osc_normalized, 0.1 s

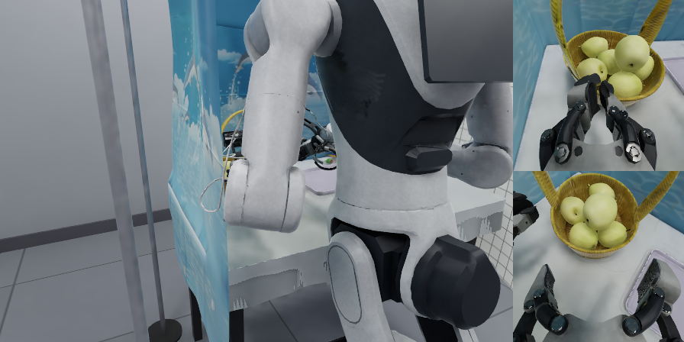R 372 23 154, 75 45 -48, 56 -82 11, 120. L 388 183 129, 96 -17 -22, -16 -98 8, 0. Camera -563 546 507, 85 -38 -35, -41 -91 0

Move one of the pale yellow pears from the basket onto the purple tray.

[0.000, 0.000, 0.000, 0.000, 0.000, 0.000, -1.00, 0.025, -0.008, 0.003, 0.017, -0.010, -0.006, 1.00]
